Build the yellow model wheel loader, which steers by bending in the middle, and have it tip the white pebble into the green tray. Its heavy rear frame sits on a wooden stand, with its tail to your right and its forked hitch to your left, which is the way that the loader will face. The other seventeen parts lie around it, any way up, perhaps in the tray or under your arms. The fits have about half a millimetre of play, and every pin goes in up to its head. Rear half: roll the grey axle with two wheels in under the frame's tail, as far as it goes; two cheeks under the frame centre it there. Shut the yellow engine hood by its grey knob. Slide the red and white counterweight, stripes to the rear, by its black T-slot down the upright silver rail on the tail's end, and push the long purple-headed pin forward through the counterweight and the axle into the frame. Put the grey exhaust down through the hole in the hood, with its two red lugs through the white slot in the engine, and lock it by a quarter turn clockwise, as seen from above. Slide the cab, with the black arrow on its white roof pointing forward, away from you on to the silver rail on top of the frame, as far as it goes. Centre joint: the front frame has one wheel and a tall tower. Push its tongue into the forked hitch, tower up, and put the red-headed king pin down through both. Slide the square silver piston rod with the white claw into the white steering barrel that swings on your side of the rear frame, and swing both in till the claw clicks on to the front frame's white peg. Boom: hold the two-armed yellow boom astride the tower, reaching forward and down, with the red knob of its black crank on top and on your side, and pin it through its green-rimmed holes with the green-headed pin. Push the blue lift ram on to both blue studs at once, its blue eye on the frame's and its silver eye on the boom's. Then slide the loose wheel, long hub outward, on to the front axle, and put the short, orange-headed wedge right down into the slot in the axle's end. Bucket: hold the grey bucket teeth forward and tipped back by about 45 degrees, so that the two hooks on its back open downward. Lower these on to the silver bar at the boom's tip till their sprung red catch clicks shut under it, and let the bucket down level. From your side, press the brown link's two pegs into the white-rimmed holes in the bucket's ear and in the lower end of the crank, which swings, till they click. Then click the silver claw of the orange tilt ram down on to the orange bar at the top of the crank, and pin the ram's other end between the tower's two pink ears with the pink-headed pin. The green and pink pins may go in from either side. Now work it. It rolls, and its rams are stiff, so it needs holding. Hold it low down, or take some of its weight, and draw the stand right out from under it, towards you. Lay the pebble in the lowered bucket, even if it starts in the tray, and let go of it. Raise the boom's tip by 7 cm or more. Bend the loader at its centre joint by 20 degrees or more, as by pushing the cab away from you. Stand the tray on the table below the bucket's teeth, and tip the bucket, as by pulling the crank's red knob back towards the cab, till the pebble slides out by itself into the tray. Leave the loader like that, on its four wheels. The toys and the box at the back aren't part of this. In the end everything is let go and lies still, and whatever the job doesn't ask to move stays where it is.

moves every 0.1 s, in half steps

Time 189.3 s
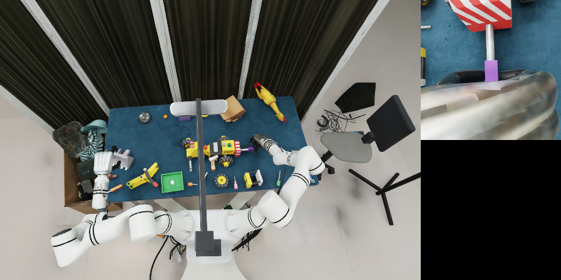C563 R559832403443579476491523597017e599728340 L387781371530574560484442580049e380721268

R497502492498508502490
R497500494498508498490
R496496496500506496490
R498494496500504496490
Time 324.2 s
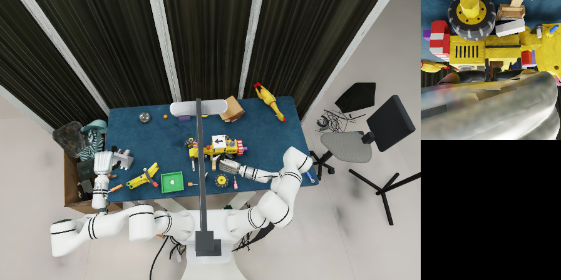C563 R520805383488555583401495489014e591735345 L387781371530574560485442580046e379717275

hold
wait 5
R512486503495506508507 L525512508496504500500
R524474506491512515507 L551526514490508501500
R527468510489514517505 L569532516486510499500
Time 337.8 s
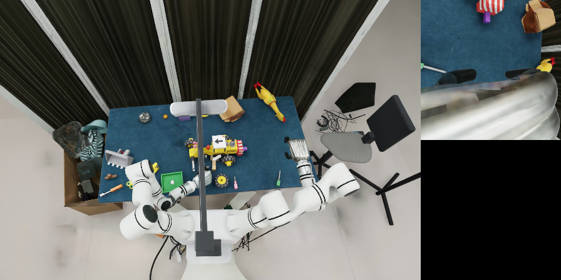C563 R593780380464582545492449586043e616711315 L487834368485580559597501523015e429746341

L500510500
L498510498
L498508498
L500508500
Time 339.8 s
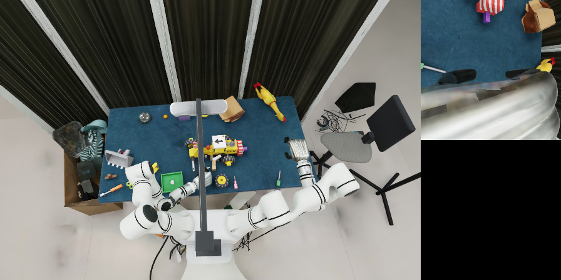C563 R593780380464582545492449586043e616711315 L487833366486579560597501522017e429747341

L506458480
L505456482
L506456480
L506458480
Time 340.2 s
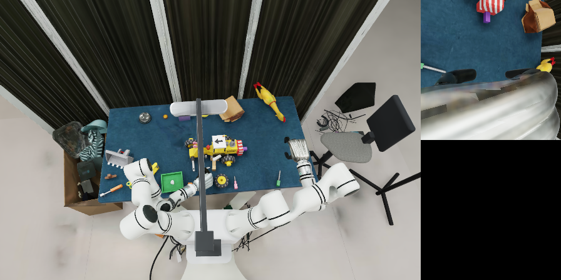C563 R593780380464582545492449586043e616711315 L488825361486579560597501522017e428744342

L503476490
L500492500
L498498504
hold
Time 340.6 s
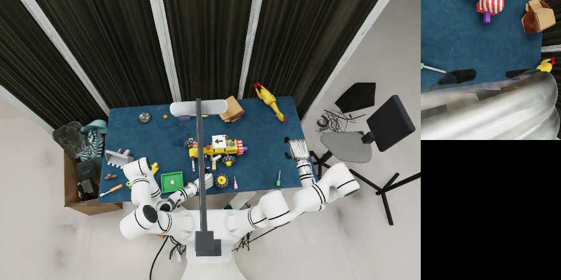C563 R593780380464582545492449586043e616711315 L489823361486579559597500523017e427743342

hold
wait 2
R476510496502492496500 L480478504499492492506
R452520492503482490500 L459456507499486484506
R443522489503480488500 L453450510500486482505
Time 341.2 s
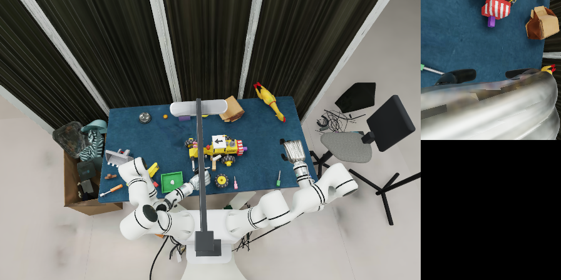C563 R587783379465583543483449584043e616714316 L484817362489581558595493529020e422741341

R443520491505480488500 L451454508498484482507
R439522491505478488500 L447452510500482482507
R447520492503480488500 L453460508500486482505
R445520491503478490496 L451464508500486482507
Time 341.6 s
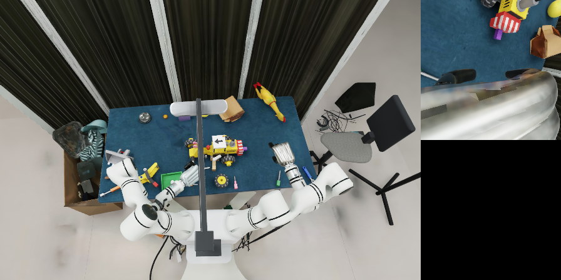C563 R576787377467585541466449579044e615719319 L474808364494583556590480540024e412738338

R439524489503476486500 L443462507500484482507
R445522489503480488500 L451468506499486484505
R445522489503480490500 L449468508499484484507
R441526491503478486500 L443466507498482480506
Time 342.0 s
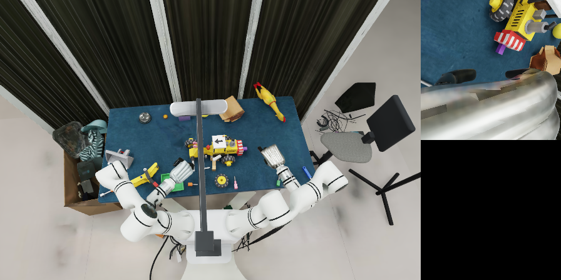C563 R565792375469587538450451571044e613723323 L464800365499584555581469550029e404734334

R447522492501480490500 L449472506499486484500
R447520490501480490500 L447472506499486484507
R441524489503478486500 L439470507498484480507
R445522489503480488500 L445474507501486486505
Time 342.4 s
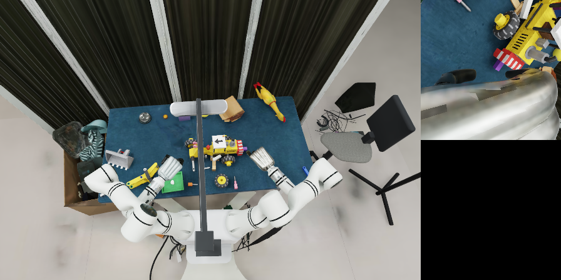C563 R554797374472589536436455562044e611726327 L453794367504584554570459559032e396730329

R447522490503480488496 L445476505501486486507
R441526489503476486500 L439474505498484480507
R445522489503478488500 L443478507499484484505e481482482
R447522490503480488500 L443478505501486486507e482484480
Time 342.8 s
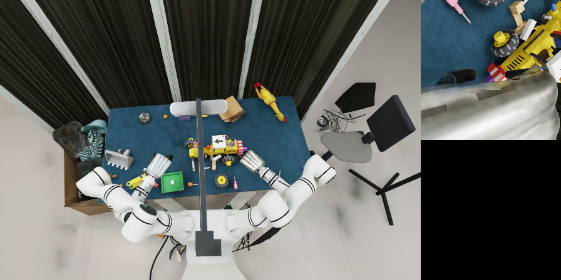C563 R543802372475591534423460550042e607728332 L442789368510584553556451566036e392726324

R441524489503478486500 L437478505500484482507
R447522490503480488500 L441480505499486486505
R447520492503480488500 L444482503499486486506
R441524491503478486500 L435482505500482482506
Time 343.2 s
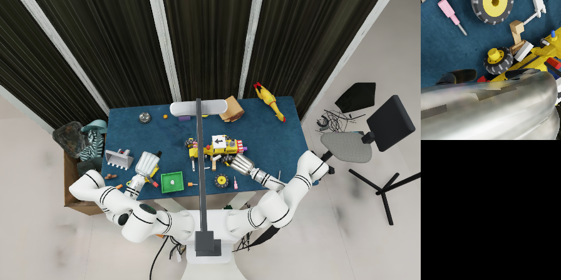C563 R532807369479592533413467537042e602730338 L430785369516583554541445573040e388722319

R447520492503482490500 L440484503499484486500e475480462
R447520492503482488496 L440484503499486486500e475478458
R440524493503478486500 L434484502500484482500
R447518492503480490500 L442488503499486486500
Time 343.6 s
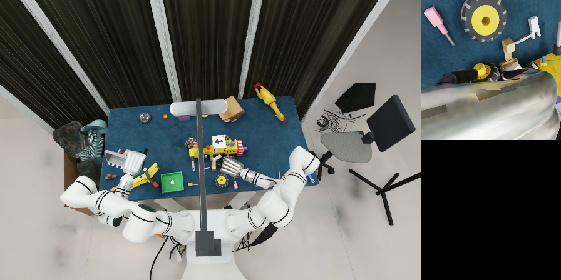C563 R521811368483593532406474523037e595731343 L418781370521581555525441577041e384718312

R448520494503480488500 L440490503499484486505
R441524491503478486500 L432490502500482482505
R447520492505480488500e468502519 L438492501499484486500e487484465
R447520492503480488500 L440496501499486486500e487486463
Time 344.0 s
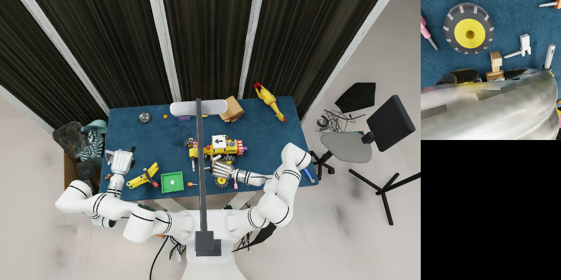C563 R510816366486594532402483509037e587731348 L405779371525578557508440579042e382716308

R445522491503480486500 L438500499498486482500
R447518492505482488500 L440502499497486486500
R470510496502490494500 L466502499499492494500
R490502499 L474504500498492496500
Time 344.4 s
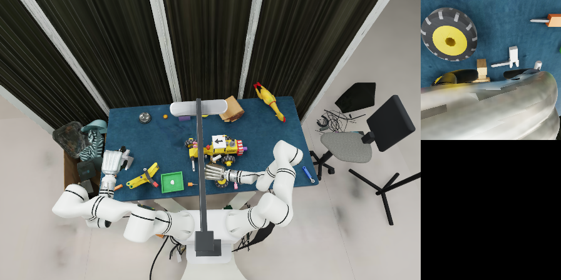C563 R502819365489594533401489499037e581731351 L396779371528576558496440580042e380715304

L472506500499492492500
L468508499499492494500
L474506498498494496500
L482506499498496496500
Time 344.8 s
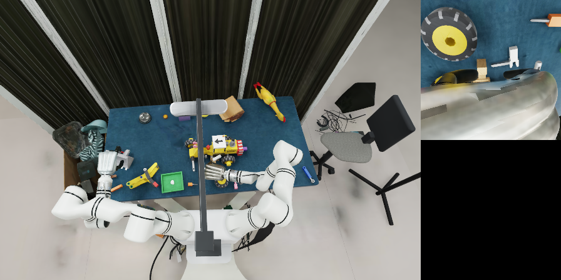C563 R502819365489594533401489498037e580731351 L391780371529575559489441580042e380715303

L484506499500496496500
L484504499500496496500
L484506499498496496500
L484506499498496496500
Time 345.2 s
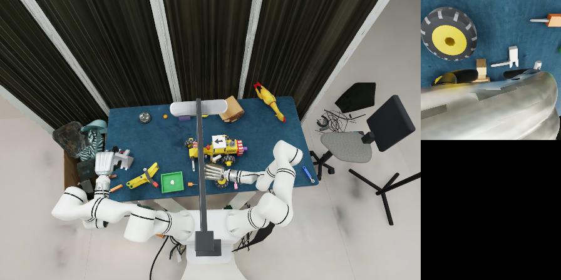C563 R502819365489594533401489498037e580731351 L388780371530574560485441580042e380715302

L488504497
L494502498
hold
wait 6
R474512496501488492500
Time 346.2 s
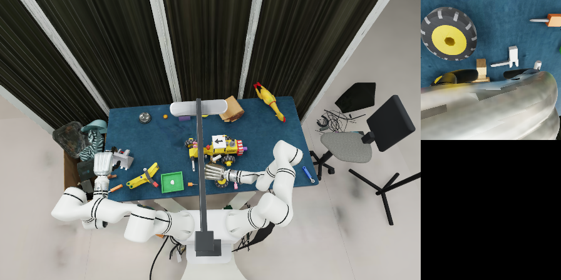C563 R501820365490594533401490497037e579731352 L387780370529574560484442580042e380715302

R454522492501480488500
R453520490503482488500
R474512494503490492500
R484516501500494496500
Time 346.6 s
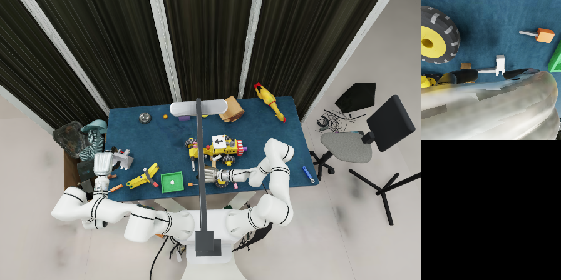C563 R494823363493594533401497486037e571731354 L387780370529574560484442580042e380715302

R488524505500494496500
R486522501500494496500
R490518501
R492516501500496498500
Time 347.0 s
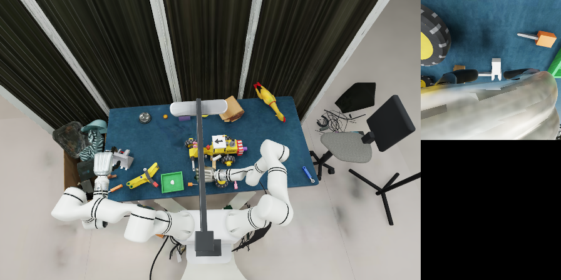C563 R491827364493594533401499484037e568733354 L387780370529574560484442580042e380715302

R494514500
R494512500502496498500
R494514500
R494514500500496498500
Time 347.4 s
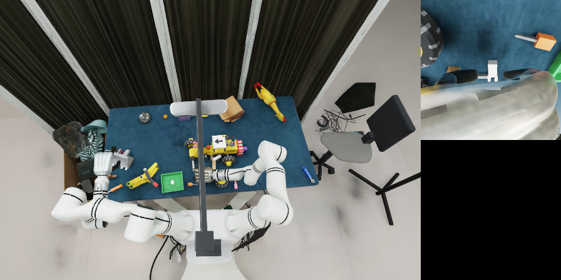C563 R489830365493594533402500481037e566735354 L387780370529574560484442580042e380715302

R498508500
hold
R504502498
R504502498
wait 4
R502506504
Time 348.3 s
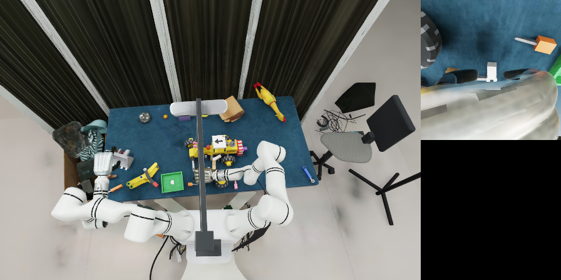C563 R489830365494594533402500480037e565735354 L387780370529574560484442580042e380715302

R499510508
R497512508
R498512506
R498512506
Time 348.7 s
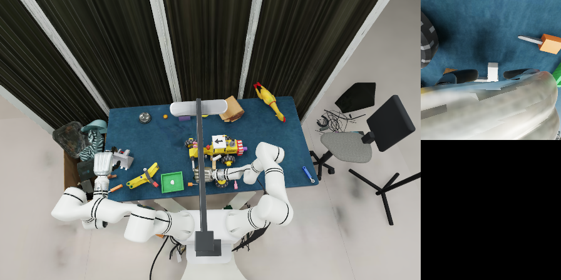C563 R489833366494594533402501480037e564737354 L387780370529574560484442580042e380715302

R498508502
R498508502
R498512504
R500514504
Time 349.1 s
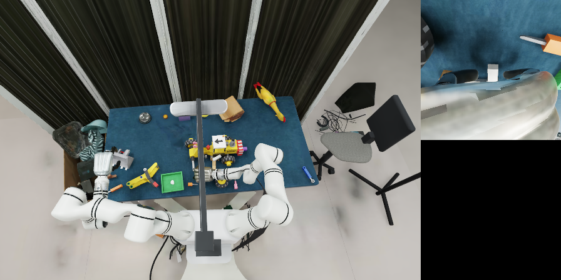C563 R489835367494594534402501480037e563739354 L387780370529574560484442580042e380715302

R498512502
R498510502
R498510500
R500510500
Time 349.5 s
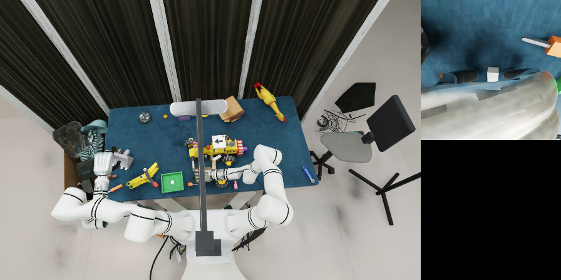C563 R489837368494594534402500480037e562741353 L387780370529574560484442580042e380715302

R500508498
R500500500
hold
hold
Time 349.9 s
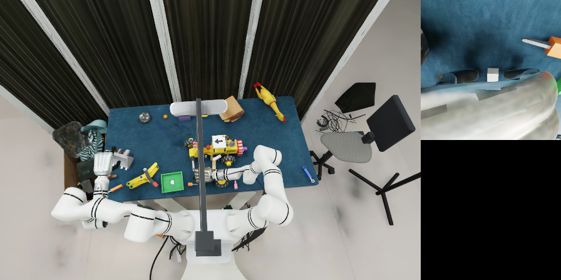C563 R489837368493594534402500480037e562741353 L387780370529574560484442580042e380715302

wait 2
R500500502500500500491
R500500502500500500491
R500502500502500500488
R498504498502500500492
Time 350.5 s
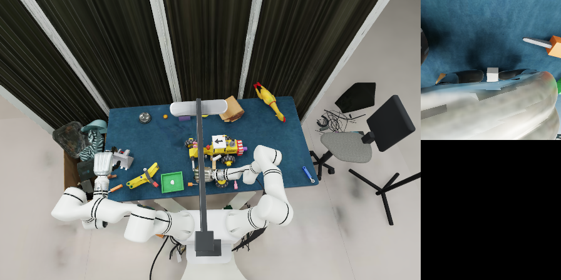C563 R489838368494594534402501480020e562741353 L387780370529574560484442580042e380715302

R498504498500502500482
R498502500500502500484
R498502500498502500490
R498502498498500500490
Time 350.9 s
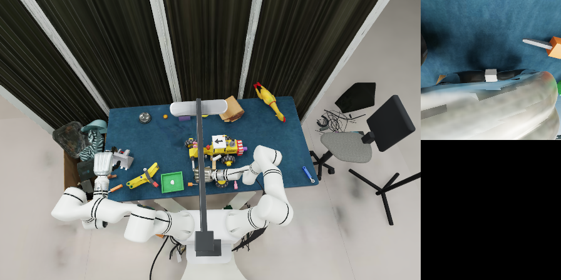C563 R489838368494594534402501481015e562742353 L387780370529574560484442580042e380715302

R500502498500500500490
hold
hold
hold
R502472498500496500490
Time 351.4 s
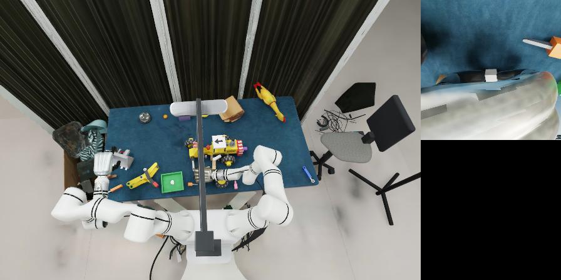C563 R489837367494594534402501480015e562740353 L387780370529574560484442580042e380715302

R506444500500490502490
R509442511502480504490
R513454511504474504490
R513472509506478502490
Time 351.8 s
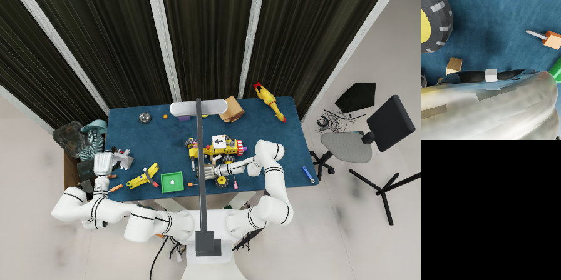C563 R491828369488594532405499468015e563732355 L387780370529574560484442580043e380715302

R511484509504486502490
R512490505502488502490
R509490507502488502490
R507490507502490502490
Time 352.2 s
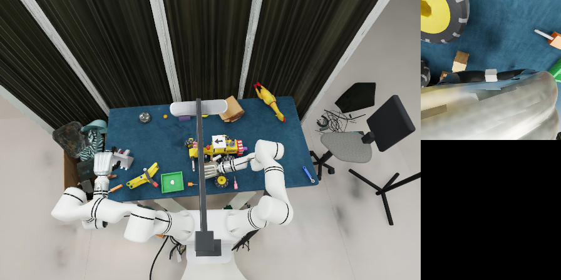C563 R494826370485594532408498461015e562731356 L387780370529574560484442580043e380715302

R504492502502494502490
R500496500
hold
hold
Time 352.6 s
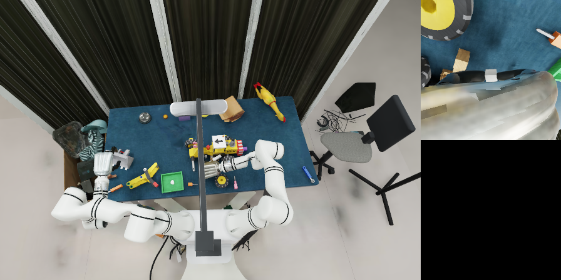C563 R494826370484593532409498460015e562731356 L387780370529574560484442580043e380715302

hold
hold
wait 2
R502498502
R506498504
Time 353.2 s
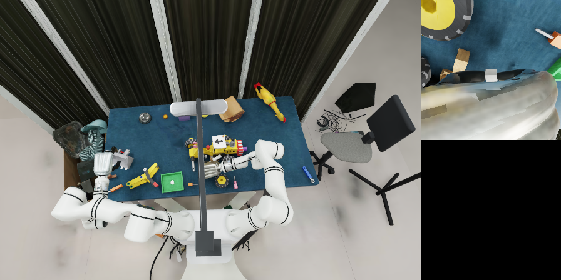C563 R494826370483593532409498459015e562731356 L387780370529574560484442580043e380715302

R508498505
R507498507
R508498505
R508498505
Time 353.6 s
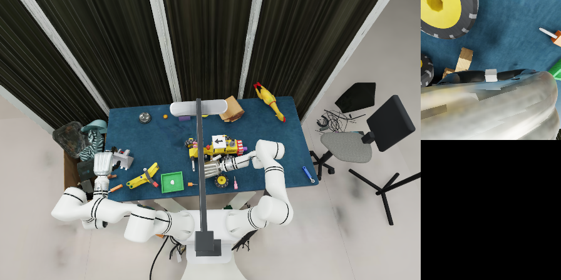C563 R496825371483593532409498459015e563730356 L387780370529574560484442580043e380715302

R508500505
R507500507
R508500505
R508500505
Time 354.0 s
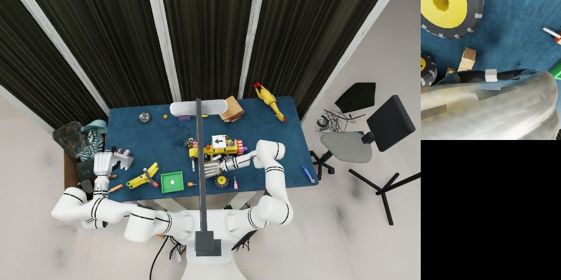C563 R497825372483593532409498459015e563731355 L387780370529574560484442580043e380715302

R508500505
R508500505
R506500504
R504500504
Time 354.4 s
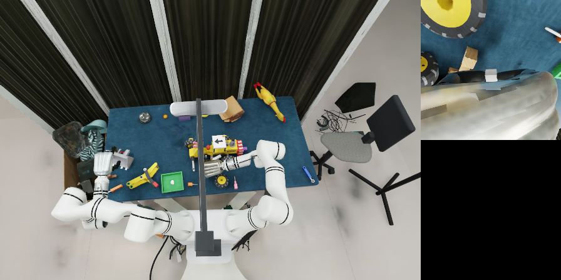C563 R497825372483593532409497459015e564731355 L387780370529574560484442580043e380715302

R504502502
R504502502
R504502502
hold
R508500505
R511500507
R513500507502502500490
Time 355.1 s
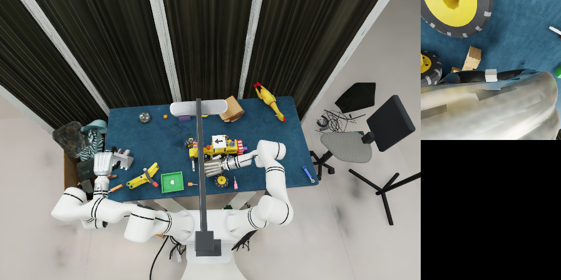C563 R499825373483593532409498459015e564731355 L387780370529574560484442580043e380715302

R513500507
R507500507500506500490
R503500510500508500490
R499498512500512500490
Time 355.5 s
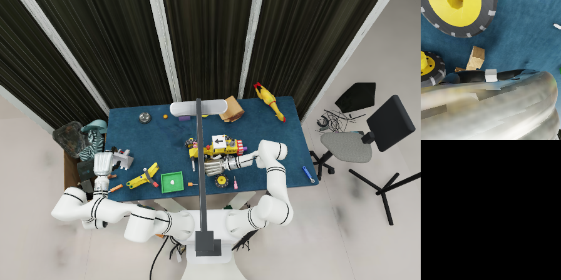C563 R500825374484593533407498463015e566731355 L387780370529574560484442580043e380715302

R497500512500516498490
R495500514500516498490
R495498514500516500490
R495498512500516500490
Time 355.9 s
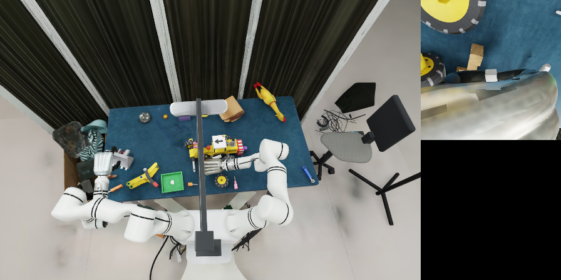C563 R499826376489593535404498472015e567730355 L387780370529574560484442580043e380715302

R493498509498516500490
R493498511498514502490
R493498511500514502490
R493498511500516500490
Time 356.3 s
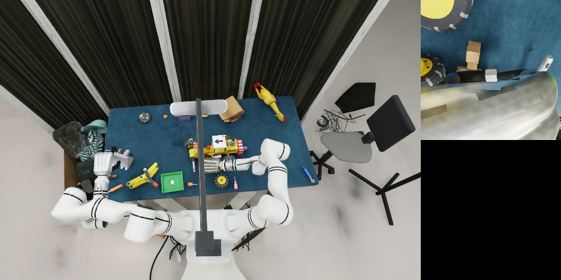C563 R498826377492593536402498482015e568730355 L387780370529574560484442580043e380715302

R493498509498516500490
R496498506498508500490
R498498504
hold
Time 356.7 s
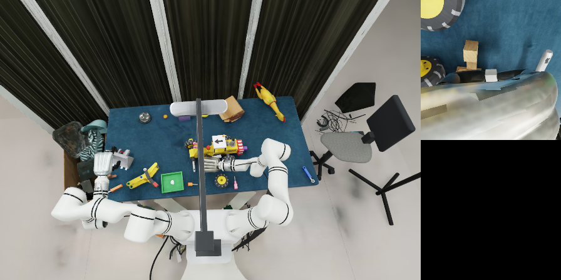C563 R497825378494594535401498487015e569730355 L387780370529574560484442580043e380715302

hold
hold
R498498506500504500490
R497498508500508502490
R497498508500512502490
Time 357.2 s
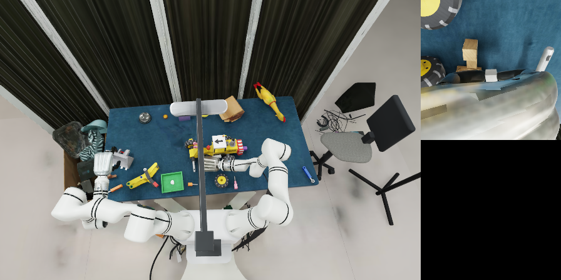C563 R497825379495593535400498490015e569730355 L387780370529574560484442580043e380715302

R495498508500512502490
R495498508498512502490
R495498508500512502490
R497498510500512500490
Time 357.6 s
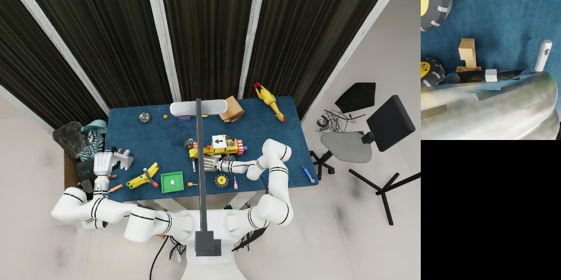C563 R496825380497593536400498498015e570732354 L387780370529574560484442580043e380715302

R497498510498512500490
R497498512500512502490
R497498512500512502490
R499498512500512502490
